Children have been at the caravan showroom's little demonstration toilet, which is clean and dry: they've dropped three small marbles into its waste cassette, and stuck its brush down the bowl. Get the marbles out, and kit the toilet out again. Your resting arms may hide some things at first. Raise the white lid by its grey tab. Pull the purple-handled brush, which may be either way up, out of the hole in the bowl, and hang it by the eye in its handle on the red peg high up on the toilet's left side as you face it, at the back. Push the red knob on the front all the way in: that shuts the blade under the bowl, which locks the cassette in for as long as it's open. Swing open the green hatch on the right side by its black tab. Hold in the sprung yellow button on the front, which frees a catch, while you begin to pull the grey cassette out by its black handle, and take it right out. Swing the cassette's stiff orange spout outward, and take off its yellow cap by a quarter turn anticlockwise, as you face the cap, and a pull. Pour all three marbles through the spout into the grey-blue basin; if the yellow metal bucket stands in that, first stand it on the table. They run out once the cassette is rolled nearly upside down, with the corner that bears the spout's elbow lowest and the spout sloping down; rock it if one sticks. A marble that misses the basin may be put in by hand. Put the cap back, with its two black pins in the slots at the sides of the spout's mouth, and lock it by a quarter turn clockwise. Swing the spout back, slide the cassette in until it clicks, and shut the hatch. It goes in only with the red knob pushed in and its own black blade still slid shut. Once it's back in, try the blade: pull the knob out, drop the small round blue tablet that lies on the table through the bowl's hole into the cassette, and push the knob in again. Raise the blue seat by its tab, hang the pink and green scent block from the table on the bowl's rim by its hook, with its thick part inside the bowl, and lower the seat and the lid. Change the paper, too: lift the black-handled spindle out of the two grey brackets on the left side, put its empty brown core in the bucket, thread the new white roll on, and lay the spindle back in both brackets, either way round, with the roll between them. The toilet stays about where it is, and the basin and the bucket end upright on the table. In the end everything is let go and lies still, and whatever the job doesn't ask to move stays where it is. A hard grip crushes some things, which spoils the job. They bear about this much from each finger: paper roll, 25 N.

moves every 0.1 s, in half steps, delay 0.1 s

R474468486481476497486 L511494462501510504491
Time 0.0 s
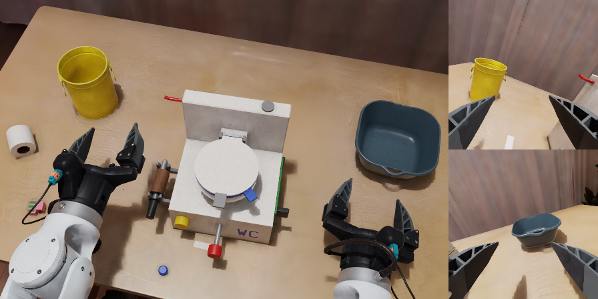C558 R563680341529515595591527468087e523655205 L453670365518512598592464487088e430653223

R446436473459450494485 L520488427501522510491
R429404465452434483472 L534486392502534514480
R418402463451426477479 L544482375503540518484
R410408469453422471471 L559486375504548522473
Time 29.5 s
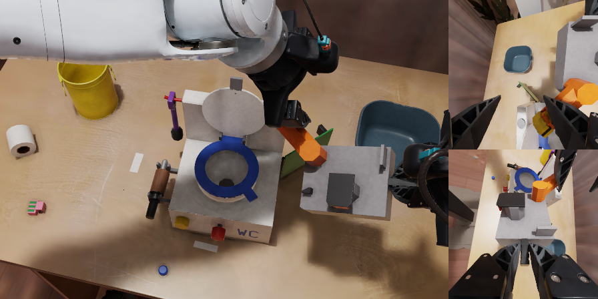C558 R555635321469589534516469594012e600585225 L529633355549585520484531406070e426561314

L469526469498504492500
L481518476
L477504491
L466496503
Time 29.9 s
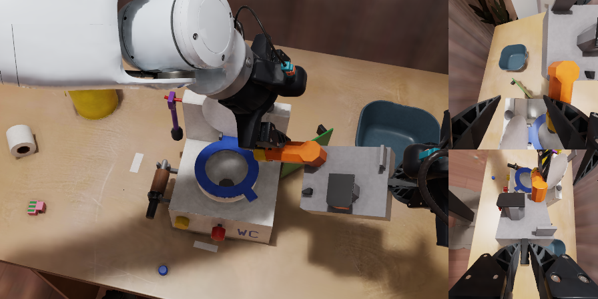C558 R555635321469589534516469594012e600586225 L522638350554582518484531406070e414564313

R500506502507498511490 L451462500501506487500
R499512502512498522490 L440430493502510477500e397510462
R506524500513498534490 L437406473501518456489e368534443
R504530499512496540490 L449390455500528434489
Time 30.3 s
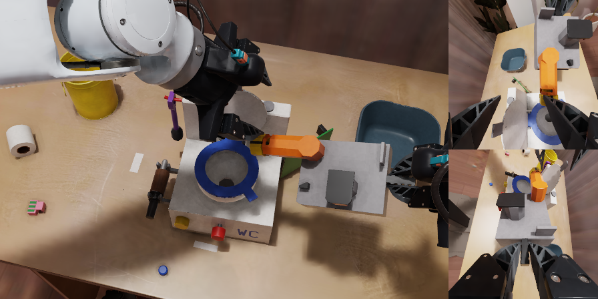C558 R554635323458581540517464592012e600586221 L512628348565575514482533407068e400566308

R510536498507498544490 L459440455489536424485
R505536497506494546490 L476492461480542421490
R508532498504496538490 L489548480476534438494
R506528499499496529490 L499576496475524453500e539586538
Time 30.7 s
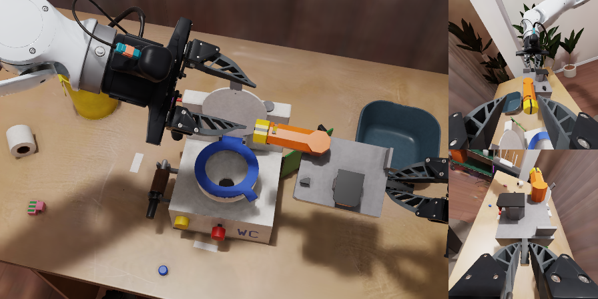C558 R554639323433561543525463590012e600588217 L506617338595530487476538411051e384578300

R500516500498496515490 L506558499484512479500e529558526
R501512498 L503524503495502495500
R499504496 L501496504
R497504497
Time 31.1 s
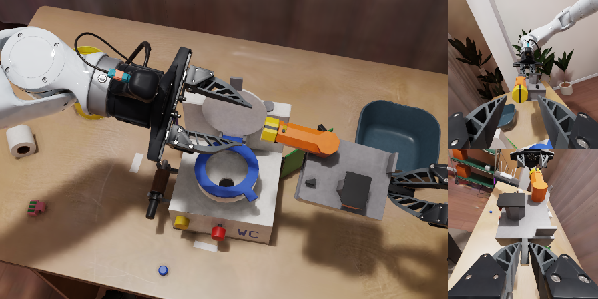C558 R555642323427554542527466590012e600589218 L506625338596513477474534410051e388588304

R497504497
R499504496
hold
hold
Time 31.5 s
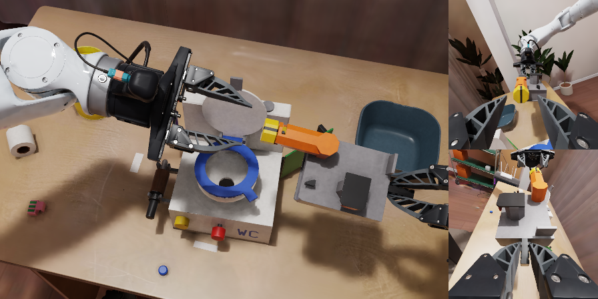C558 R555642323427554542526466590012e600589218 L506625338596513477474534410051e388588304

hold
hold
hold
hold
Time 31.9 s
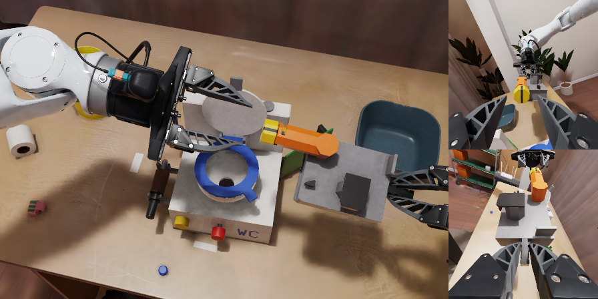C558 R555642323427554542526466590012e600589218 L506625338596513477474534410051e388588304

hold
hold
hold
hold
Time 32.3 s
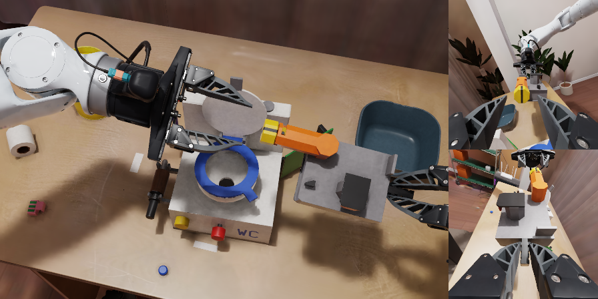C558 R555642323427554542526466590012e600589218 L506625338596513477474534410051e388588304

hold
L514504497
L527506493498498499500
L539508490
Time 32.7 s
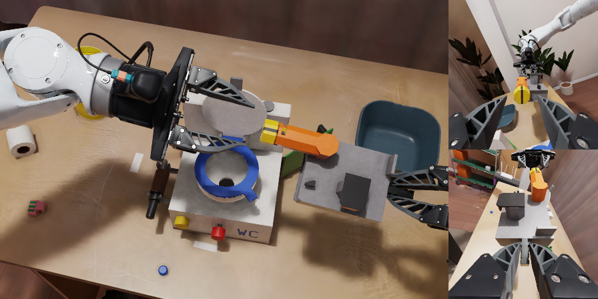C558 R555642323427554542526466590012e600589218 L508625338597513477474534410051e389588304

L544510487497498497500
L534508487
L522506488
L511500495500500500468
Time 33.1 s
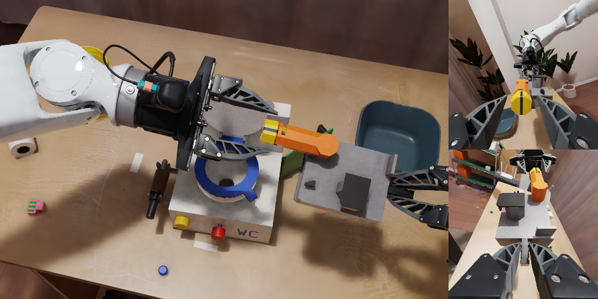C558 R555642323427554542526466590012e600589218 L515627336597511479476533409051e393590307

L505500497500502500468
L502500500500500500481
L500500500500500500489
L500500500500500500489
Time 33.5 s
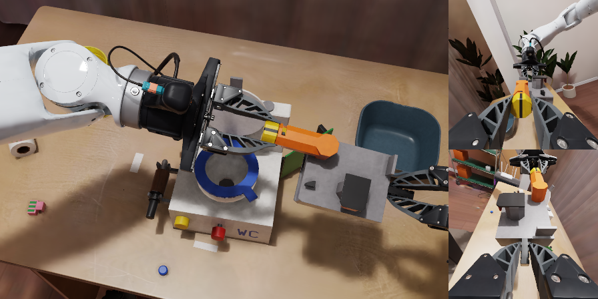C558 R555642323427554542526466590012e600589218 L516627336597511478475534409030e393590307

L500500500500500500489
L500500500469496508490
L500500500439492513490
L500498498424492517490
L500500498414492520490e497518497
L500500498412490520490e497522495
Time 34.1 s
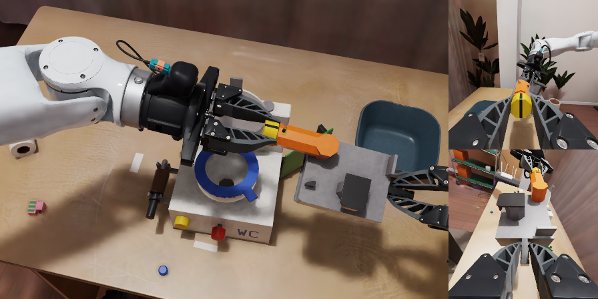C558 R555643323427554542526466590012e600589218 L516627336597512478480486403030e393590307

L500498498412488518490
L500498498412490518490
L500500498412490518490
L500500500420492516490
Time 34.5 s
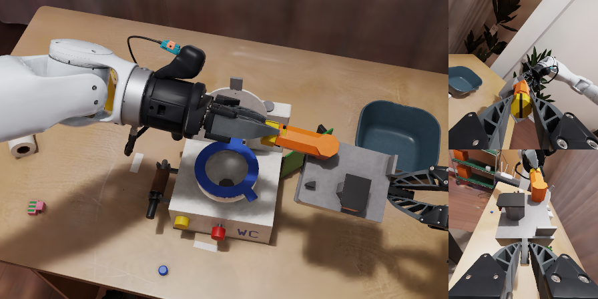C558 R555642323427554542526466590012e600589218 L516627336597511479494427432030e393593307

L500500498430494516490e499518496
L492500500463496509490e492516492
L482496503494498500490
L465496507
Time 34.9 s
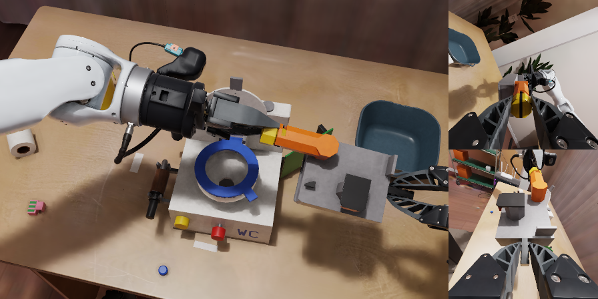C558 R555642323427554542526466590012e600589218 L515627336597512478503406465030e392595306

L455494509
L471496507
L489498505
hold
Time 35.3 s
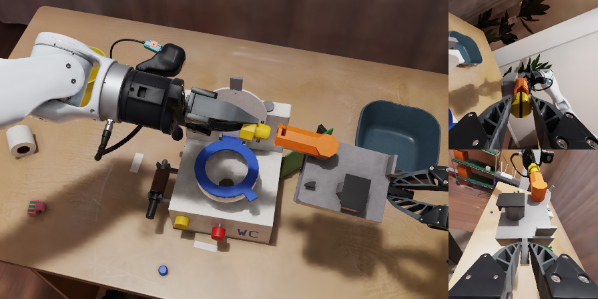C558 R555642323427554542526466590012e600589218 L509626337597511478503406465030e389594304

hold
R543500522528512489490
R586500544556522477490
R611508540567530464490 L526488506513500509490
R610512534568532458490 L556476510527498516490
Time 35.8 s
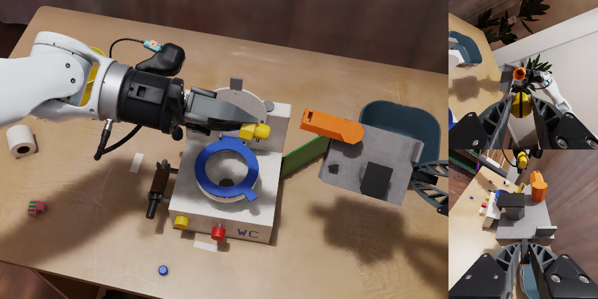C558 R564641329436549559530445578012e600589214 L509626337597511478503406465030e389594304

R563510511541520475490 L546472503520500507490
R559512504539520467490 L554478509526502512490
R580506515554528451490 L577486528539502525490
R554512501535518468490 L560478516528502513490
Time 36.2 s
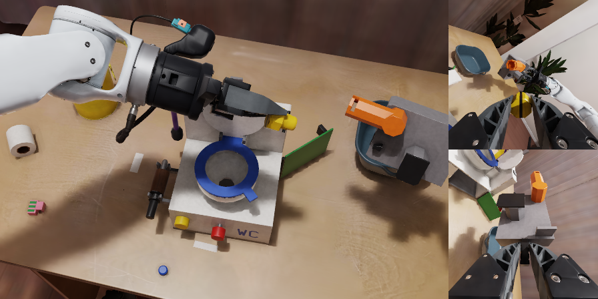C558 R585641336466529590518409536012e599588207 L520624341594529484516417446030e395590308

R544512493533518461490 L554494527529504515490e554488525
R565500498550528438490 L566522549540506529490
R556516484548528428490 L577524559543510530490
R542526479540528424490 L566538564538510529490
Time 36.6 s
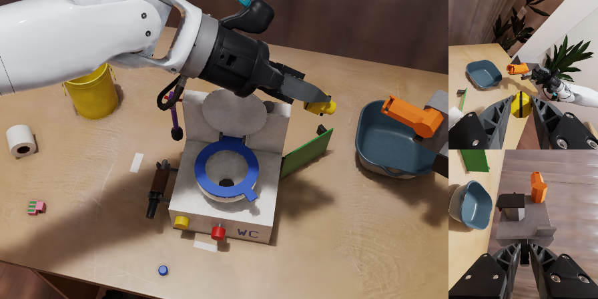C558 R599641336491504600483401503012e599590209 L533625348587547490525438426030e410585314

R521532476531528418490 L552556567534510528490
R504540476521530414490 L544562567530512527490
R487544481510526419490 L532560562522510523490
R476546488503522423490e488562503 L525556558518508520490
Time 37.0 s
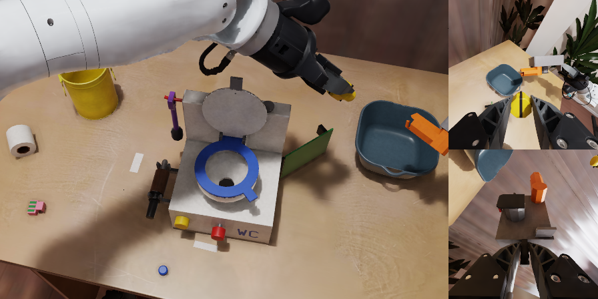C558 R604645331509481598428431493012e599597218 L544636361576565496527462411030e430582318

R484528494499512457490e490548484 L513534534511502512490
R502512491501508481490e494528483 L505510511
R506508492
hold
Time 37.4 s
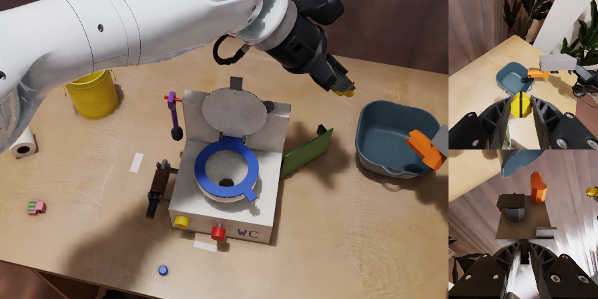C558 R601650330511478597412452499012e598604218 L546642367570571499528471409030e441582318

hold
hold
R466510521494502467490
R432520542487504433490
R432514542492496420490e488536503
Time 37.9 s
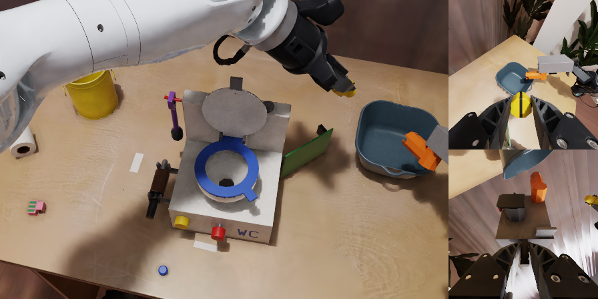C558 R598651332508481598408461500012e597605218 L546642367571571499528471409030e441582318

R436504541495486415490e493524504
R454492530501476417490e497512503
R471488518504470427490
R492488508503472446490
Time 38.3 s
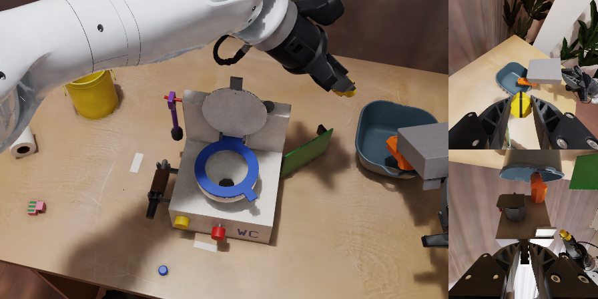C558 R586653338485484598401511487012e596609219 L546642367571571499528471409030e441582318

R491488506503472454490
R494484508506474457490
R491486506504476460490
R498488507503488479490
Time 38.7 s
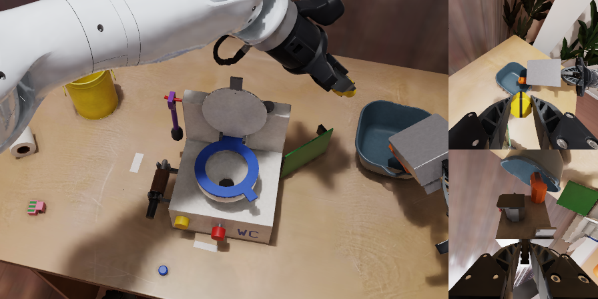C558 R582652338460493591416543467012e597608220 L546642367571571499528471409030e441582318

R506490507e499506496
R505494503
R500498500
hold
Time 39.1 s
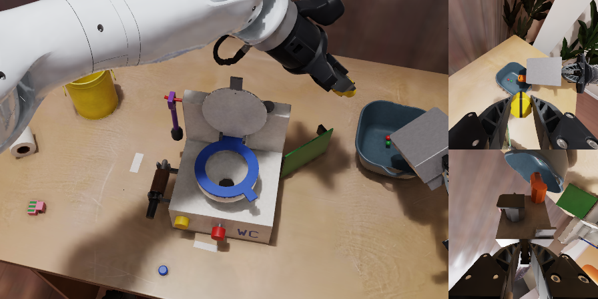C558 R583651339457494590420548465012e597608220 L546642367571571499528471409030e441582318

hold
hold
hold
hold
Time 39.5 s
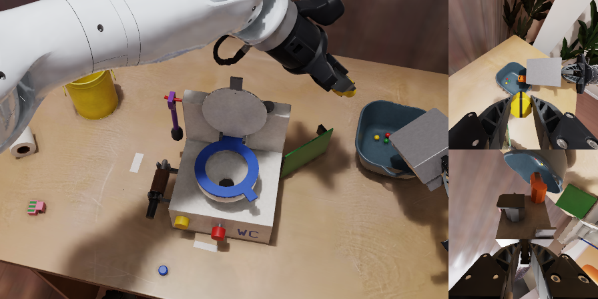C558 R582651339457494590420548465012e597608220 L546642367571571499528470409030e440582318

hold
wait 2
R522496490501512529490 L486480485494498493490
R543492483505526559490 L469460469489494488490
R554498468503524578490 L455446460484492486490
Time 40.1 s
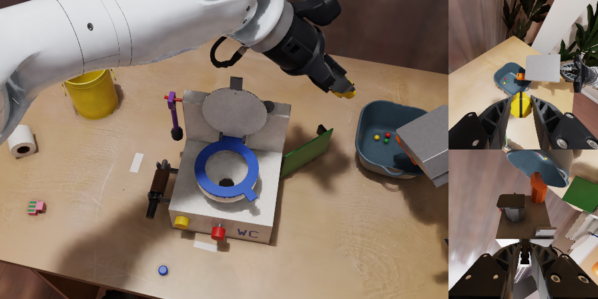C558 R587648338465486593411536472012e596608219 L544639365573569498529467410030e436582318

R558498460502520590490 L455440452483494482490
R567492464499514599490e492516467 L450442451480494480490
R566488467497508608490e494508460 L448444451479492481490
R552480478491500612490 L444452450474492480490
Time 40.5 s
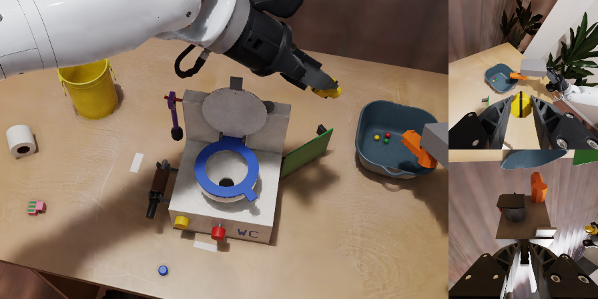C558 R598647333490474596404478484012e596610216 L534628356581558494529451418030e416582316

R533478492485490611490 L441458449471492476490
R502474510476482599490 L436472450466492474490
R480476520469478588490 L433482449463494475490
R462480522461474582490 L433502455458496474490
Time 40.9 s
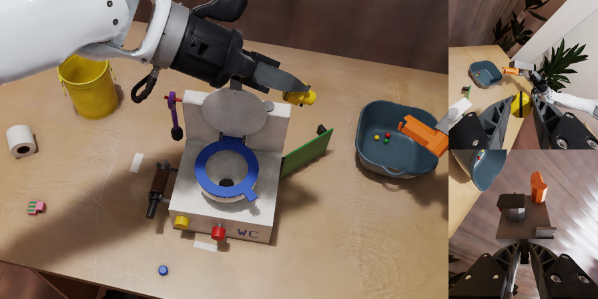C558 R603645333501487599449415489012e597602210 L522619345591540488522429433030e399585310

R452484521456472577490 L437516463456498474490
R439484512450472571490 L442538474457500478490
R429484504445472568490 L449550478460502479490
R415484491439470561490 L469538491477500489490
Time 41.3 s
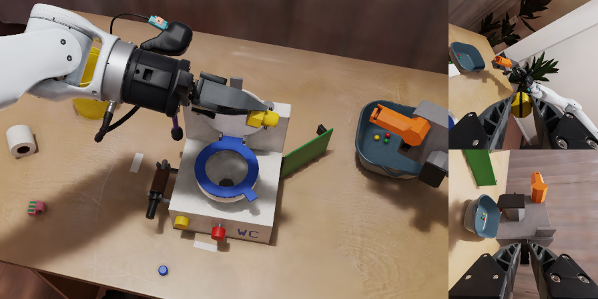C558 R592646335479520596505403522012e599588208 L510622338596517479506410458030e389591304

R414482485442470554490 L488520501494498500490
R444480492467482531490
R444482490468484527490
R448490484469484522490
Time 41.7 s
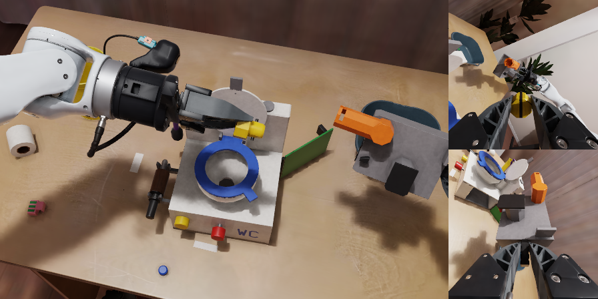C558 R576645331453543577528425560012e599586209 L507625337597513479504407464030e387594302

R436482485466482527490
R448488484469486522490
R433480482469482522490
R422488468455476526490
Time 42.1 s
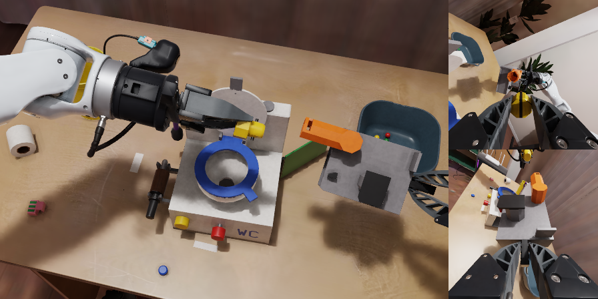C558 R563645326436552556530450581012e599593212 L507625337597513479504407464030e387594302

R445484485476484519490e493560531
R485484508498498507490e495528512
R503496505
hold
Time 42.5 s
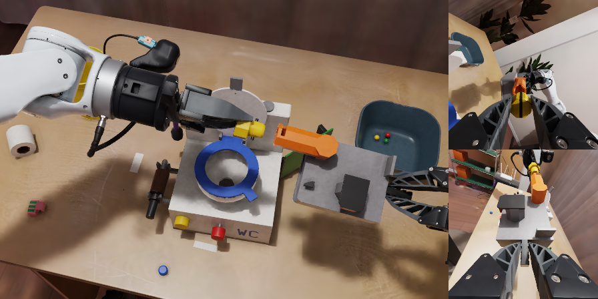C558 R554643323426553542527465590012e598602216 L507625337597513479504407464030e387594303

hold
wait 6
L506504500500502500490
L511506501
L510504499
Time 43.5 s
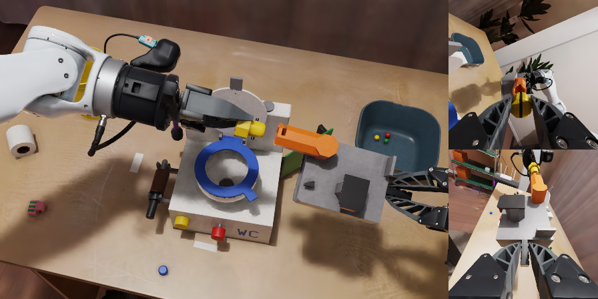C558 R554643323426553542527466590012e598602216 L508626338597513478504407463030e388594303

L510506499498502500490
L513508501498504499490
L510506499
L508506498
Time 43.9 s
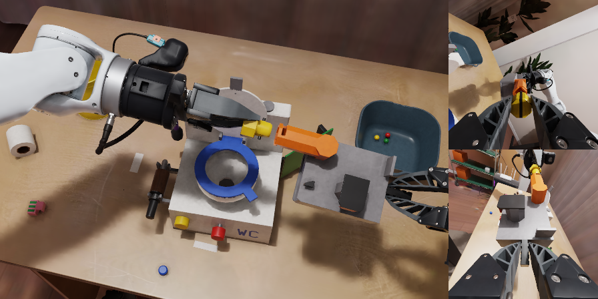C558 R554643323426553542527466590012e598602216 L510626338597512477503407464030e390595304

L509504496
L513506495
L515504494
L515504494
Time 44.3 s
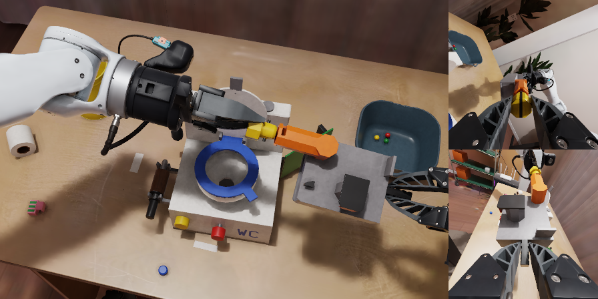C558 R554643323426553542527466590012e598602216 L511627338596512477503407464030e391595305

L515504494
L515504494
L513502495
L513502495
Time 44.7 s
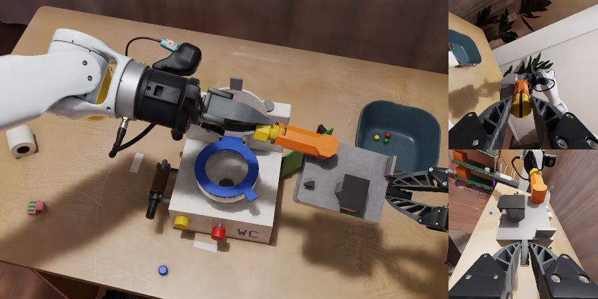C558 R554643323426553543527466590012e598602216 L514627337596512477503407464030e393596306

L513502495
L509502496515502496490
L503500497533504492490
L501500496559510487490
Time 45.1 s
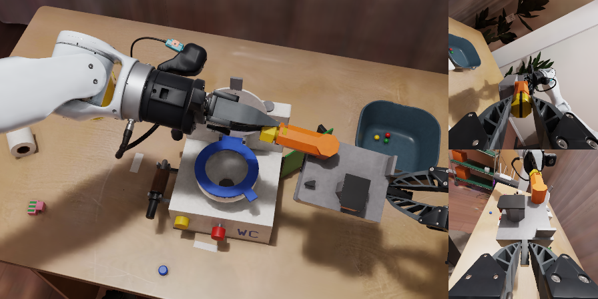C558 R555643323427553543528465590012e598602216 L516628337597513477501410456030e393596306

L501500496580512482490
R498500499500498500488 L503496497587512478490
R498500499500498500487 L503496495589514477490
R498500499500500500486 L503496495584514481490e496518493
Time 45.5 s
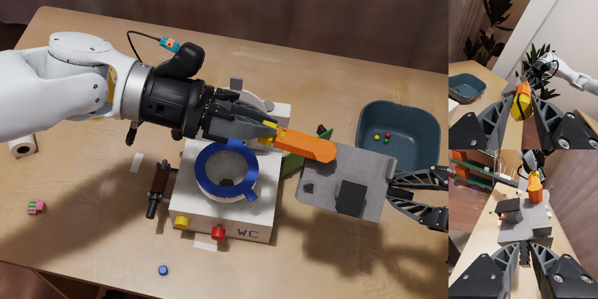C558 R555643323427553543528465590015e598602216 L516628337596513477488444418032e393596306

R498498500500500500487 L500498494580512482490e494520493
L500498494573510479491
R502500501500500500489 L499502496568510483500
R505498503500502500489 L500502498551508489500
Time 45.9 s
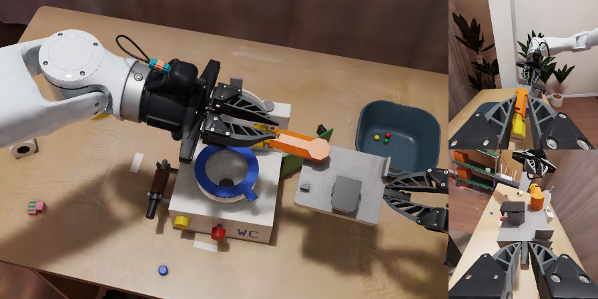C558 R554643323426553542527466590012e598602216 L516627337596514477475511404019e392598305

R502498501500502500489 L501500498535504493500
L500500500500500500500
L500500500500500500500
L500502502508500500500
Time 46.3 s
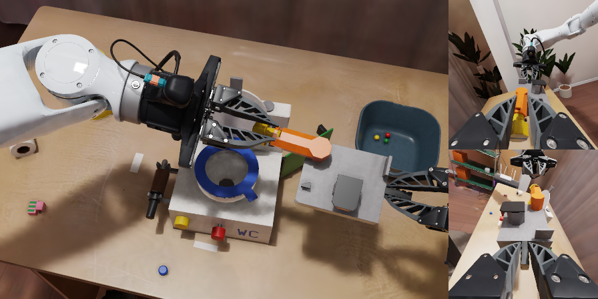C558 R554643323426553542527466590012e598602216 L516627336596514477474529408019e392598305

hold
hold
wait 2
L482498503500500500507
L463494507500500500507
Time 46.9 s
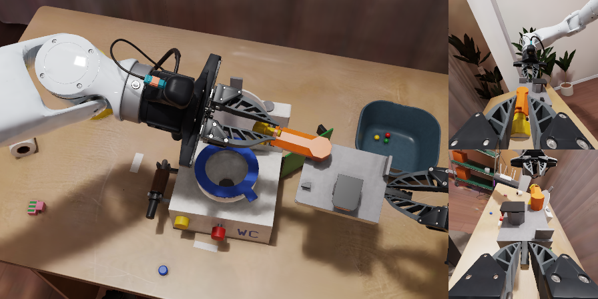C558 R554643323426553543527466590012e598602216 L515627337596515477474532409020e391598305

L452490512494498501514
L450488513488498501510
R500500500500498502490 L469492506457494509511
L488498503428490518507
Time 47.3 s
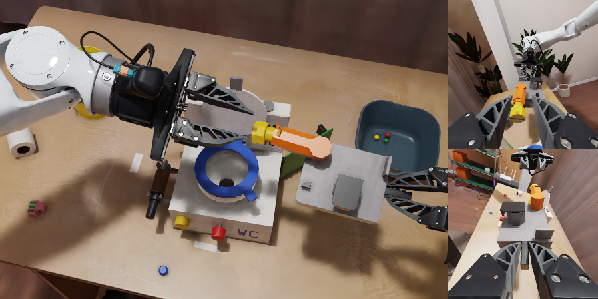C558 R554643323426552542527466590012e598602216 L507625338596514477474521406035e387597302

R500498498503498505490 L499500496421492520510
R499496496504496509490 L500500498421492520507e504514501
R500500494502496510490 L501500498423492520510e504516499
R501500496502496510490 L501498498422490518507
